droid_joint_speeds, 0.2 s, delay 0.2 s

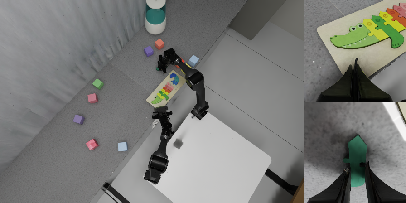R joints -15 116 -95 10 67 112, 427 -373 14, 16 9 -98, -79 61 -7, 20. L joints -69 104 -60 77 26 -99, 237 -109 17, 63 -45 -63, -61 -79 -5, 0. Camera 80 183 1365, 17 -22 -96, -79 -61 0

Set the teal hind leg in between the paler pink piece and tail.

[-0.01, -0.10, 0.04, 0.01, 0.00, -0.26, 0.86, 0.00, 0.00, 0.00, 0.00, 0.00, 0.00, 1.00]
